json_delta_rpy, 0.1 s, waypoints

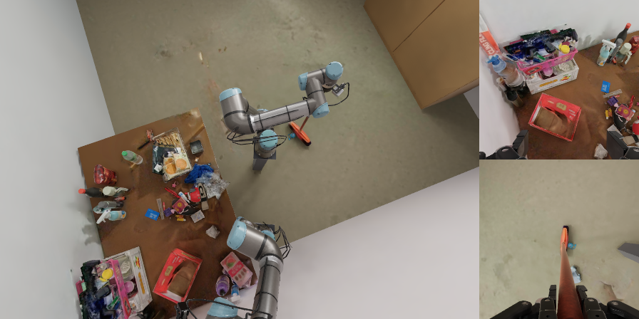R -277 -547 1176, -14 -15 -98, 67 72 -20, 26. L 370 529 1496, 46 0 -89, 1 -100 0, 88. Camera 162 122 2456, 1 -19 -98, -100 -5 0

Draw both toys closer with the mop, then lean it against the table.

{"right": {"position": {"x": -0.1, "y": -2.0, "z": 9.5}, "rotation": {"roll": 0.1, "pitch": -0.2, "yaw": 0.1}, "grip": 0.00}}
